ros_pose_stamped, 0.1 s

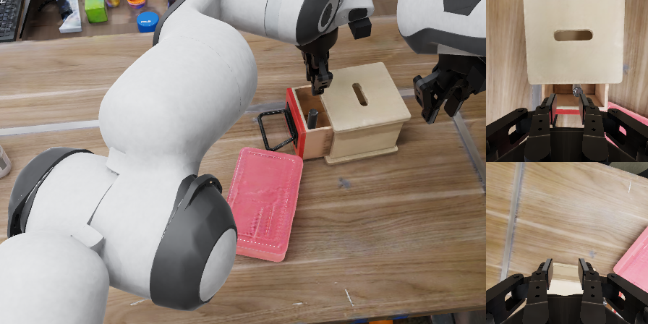R 516 -363 253, -1 0 -100, -26 97 0, 32. L 681 -209 165, 5 -12 -99, -100 -8 -4, 29. Camera 12 3 883, 57 -7 -82, -12 -99 0
right_pose: {position: {x: 0.5157, y: -0.3631, z: 0.2534}, orientation: {x: 0.129, y: -0.992, z: -0.001, w: 0.003}}
right_gripper: {position: 0.0321}
left_pose: {position: {x: 0.6805, y: -0.2086, z: 0.1650}, orientation: {x: 0.733, y: -0.677, z: 0.062, w: 0.028}}
left_gripper: {position: 0.0288}

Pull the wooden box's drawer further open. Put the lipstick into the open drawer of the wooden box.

right_pose: {position: {x: 0.5157, y: -0.3631, z: 0.2534}, orientation: {x: 0.129, y: -0.992, z: -0.001, w: 0.002}}
right_gripper: {position: 0.0319}
left_pose: {position: {x: 0.6670, y: -0.1859, z: 0.1860}, orientation: {x: 0.734, y: -0.676, z: 0.053, w: 0.043}}
